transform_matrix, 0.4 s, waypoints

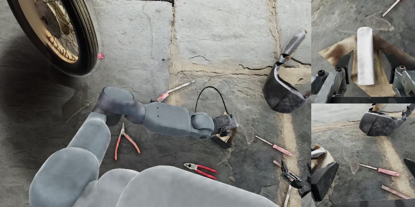R 313 -464 274, 81 13 -58, 15 -99 -2, 101. L 415 -222 124, 33 -55 -77, -86 -52 0, 41. Camera 102 53 1207, 28 9 -96, 31 -95 0
right matrix: 0.572 0.151 0.806 0.313 0.072 -0.988 0.134 -0.464 0.817 -0.019 -0.576 0.274; gripper: 0.101
left matrix: 0.398 -0.857 0.328 0.415 -0.658 -0.516 -0.548 -0.222 0.639 0.002 -0.769 0.124; gripper: 0.041

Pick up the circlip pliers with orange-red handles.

right matrix: 0.572 0.150 0.806 0.313 0.072 -0.989 0.133 -0.464 0.817 -0.018 -0.576 0.274
left matrix: 0.475 -0.771 0.424 0.412 -0.580 -0.637 -0.508 -0.199 0.662 -0.005 -0.750 0.196; gripper: 0.049
